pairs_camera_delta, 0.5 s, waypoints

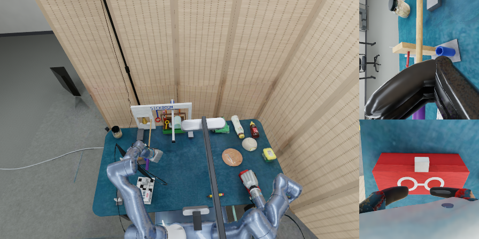R 462 409 1122, 32 48 82, -37 -74 57, 29, tips -6 95 117, -23 117 144, -25 79 89, -39 79 74, -58 82 68. L -216 242 1166, -70 15 69, 68 43 60, 17, tips 2 98 117, 24 113 142, 24 77 86, 39 75 74, 56 75 66. Camera 1249, -3 -62 -79

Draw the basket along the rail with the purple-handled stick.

R: position x=+1 y=-1 z=+0 rotation rx=+0.1 ry=+0.0 rz=-0.1 grip=+7 thumb thumb_x=+0 thumb_y=+0 thumb_z=+0 index index_x=+0 index_y=-1 index_z=+0 | L: position x=+28 y=-16 z=+24 rotation rx=-0.2 ry=+0.2 rz=+0.4 grip=-17 thumb thumb_x=+0 thumb_y=+0 thumb_z=+0 index index_x=+0 index_y=+0 index_z=+0
